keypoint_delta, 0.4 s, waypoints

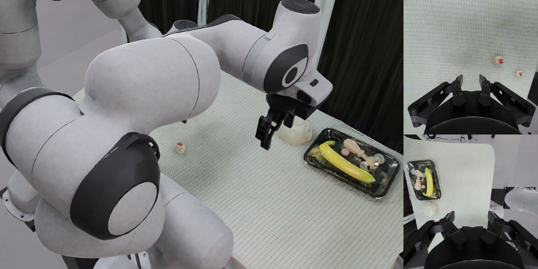R 176 708 660, 1 100 -1, -66 0 -75, 85. L -37 949 975, 0 100 0, -67 0 -74, 44. Camera 1021, 0 73 68, 100 0 0

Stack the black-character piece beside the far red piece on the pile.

L533521622503500503497500496
